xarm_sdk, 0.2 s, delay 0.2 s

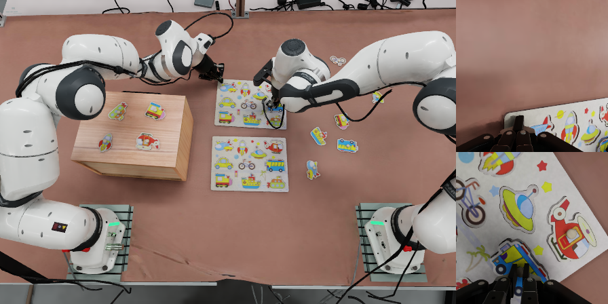R 492 -142 23, 1 0 -100, 75 -66 0, 12. L 615 88 20, -1 -51 -86, -1 -86 51, 0. Camera -52 39 1041, 31 2 -95, 0 -100 -2
right.set_servo_cartesian([491.6, -142.2, 22.6, 179.8, -0.4, 48.6])
right.set_gripper_position(115)
left.set_servo_cartesian([614.9, 88.0, 19.7, 149.7, 0.2, -0.5])
left.set_gripper_position(4)

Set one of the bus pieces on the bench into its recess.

right.set_servo_cartesian([494.5, -140.5, 23.0, 179.8, -0.4, 47.8])
right.set_gripper_position(0)
left.set_servo_cartesian([613.9, 87.9, 5.0, 150.2, 0.3, -0.5])
left.set_gripper_position(0)
